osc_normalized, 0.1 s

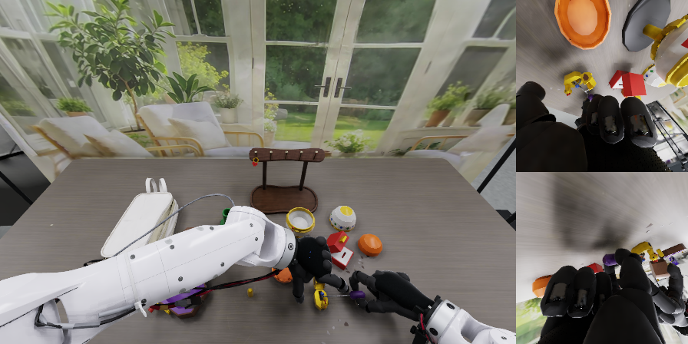R 365 -241 26, -3 75 -66, -100 -4 0, 14, tips -12 -138 204, -2 -152 194, -10 -118 108, 4 -115 107, 15 -113 96. L 378 -136 63, -20 -5 -98, 23 -97 0, 77, tips -49 113 199, -30 201 196, -8 128 111, 4 125 96, 20 119 86. Camera 167 -8 616, 73 1 -68, 2 -100 0

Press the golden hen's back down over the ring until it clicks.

[0.000, -0.018, -0.002, 0.000, 0.000, 0.000, 1.00, 0.000, 0.000, 0.000, 0.000, 0.000, 0.000, 0.000, 0.000, 0.000, 0.000, 0.000, 0.000, 0.000, 0.000, 0.000, 0.000, 0.000, 0.000, 0.000, 0.000, 0.000, -0.69, 0.000, 0.000, 0.000, 0.000, 0.000, 0.000, 0.000, 0.000, 0.000, 0.000, 0.000, 0.000, 0.000, 0.000, 0.000]
